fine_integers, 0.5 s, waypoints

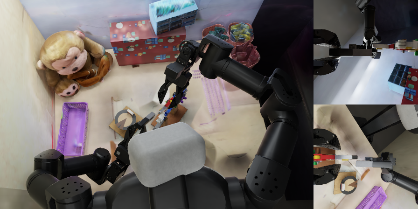R 379 -43 275, -48 41 -77, 65 76 0, 35. L 289 64 308, 60 -51 62, 65 76 -2, 20. Camera 6 15 1266, 35 -2 -93, -10 -99 -2
37914,-4253,27456,-8685,-23251,-3045,3464,28941,6449,30803,3066,8700,-6690,1970

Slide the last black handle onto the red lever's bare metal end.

37784,-4064,27221,-8640,-23094,-3084,3430,28574,4439,32435,3029,8682,-6743,0
